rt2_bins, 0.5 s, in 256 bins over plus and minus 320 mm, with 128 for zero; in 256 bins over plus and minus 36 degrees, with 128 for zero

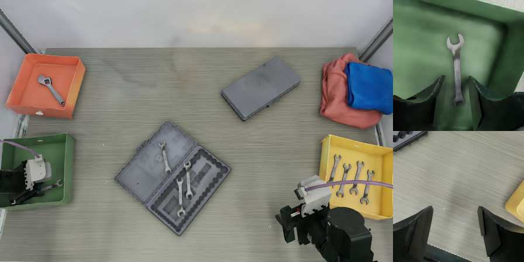R 213 -236 136, 68 29 -67, 38 -92 0, 61. L 285 446 27, 14 -50 -85, -94 -33 4, 31. Camera 135 -7 863, 37 1 -93, 1 -100 0

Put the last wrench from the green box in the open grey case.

0 128 128 128 128 128 128 85 128 128 128 128 129 128 171
